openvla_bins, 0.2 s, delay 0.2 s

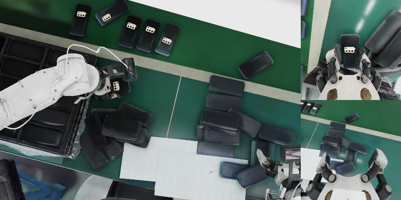R 368 137 976, -3 -70 71, 100 -4 1, 120. L -119 -45 1140, 37 9 93, 20 96 -17, 53. Camera 1148, 0 -17 -99

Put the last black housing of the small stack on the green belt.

128 128 128 128 128 128 255 132 109 127 131 126 104 99
